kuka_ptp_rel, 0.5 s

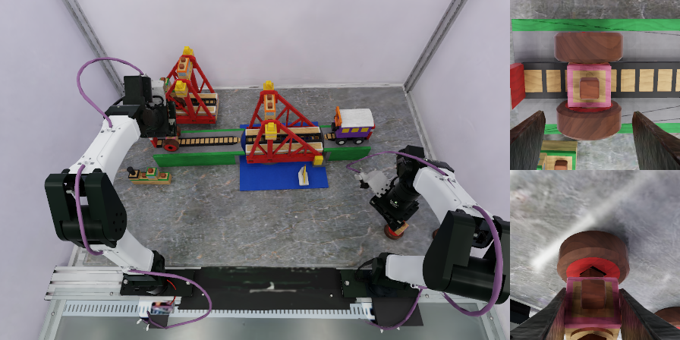R joints -13 78 43 -57 1 -53, 160 -373 50, -3 0 -100, 65 -76 -2, 31. L joints 1 96 78 -33 0 -1, 424 311 149, 62 1 -79, 2 -100 1, 55. Camera -110 4 850, 49 3 -87, 1 -100 -3

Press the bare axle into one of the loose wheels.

R: PTP_REL {A1 -0.81, A2 0.71, A3 0.66, A4 0.10, A5 0.07, A6 4.38}
R: GRIP(17.2)
L: GRIP(55.0)
